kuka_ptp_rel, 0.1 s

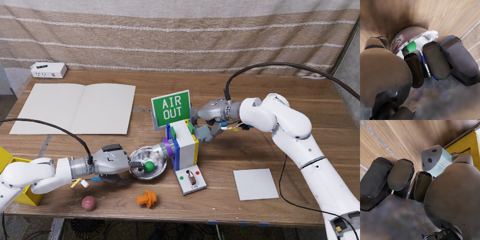R joints -31 -34 -22 -95 -43 23 48, 581 -95 126, -9 24 -97, -94 -33 0, 46, tips -17 -140 238, -16 -193 238, 4 -138 136, 28 -137 128, 36 -151 114. L joints 43 49 28 -83 75 -45 22, 480 138 34, 25 -28 -93, 62 -69 37, 33, tips -56 147 221, -54 188 223, -24 140 124, -1 144 121, 16 150 113. Camera 27 -1 824, 66 -2 -75, -1 -100 1

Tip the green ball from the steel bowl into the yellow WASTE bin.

R: GRIP(0.0)
L: PTP_REL {A1 -0.16, A2 -0.05, A3 0.10, A4 0.27, A5 0.08, A6 -0.09, A7 0.21}
L: GRIP(0.0)
L: SET_thumb({thumb_x 2.0, thumb_y 3.0, thumb_z -1.9})
L: SET_index({index_x 1.4, index_y -3.8, index_z -2.1})
